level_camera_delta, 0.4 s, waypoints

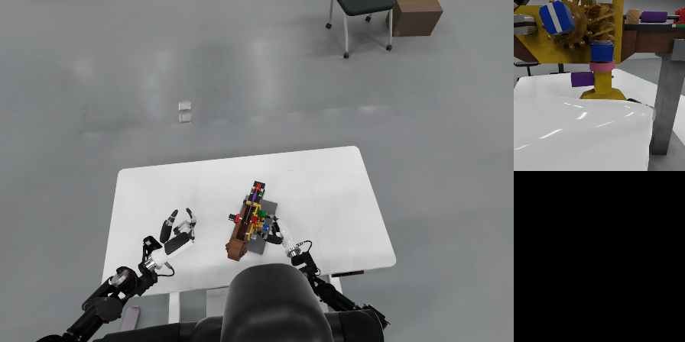R -5 1096 384, -96 -1 28, 28 -1 96, 58, tips -62 122 187, -69 194 196, -55 135 143, -77 133 138, -98 136 136. L -243 813 331, 1 -58 82, 88 40 27, 24, tips 25 135 191, 31 178 202, 30 137 150, 52 135 148, 72 138 148. Camera 1229, -2 87 50, 100 2 0

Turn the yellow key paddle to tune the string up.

R499501499500505502522t500500500i500503500 L500500500500500500503t500501499i500500500
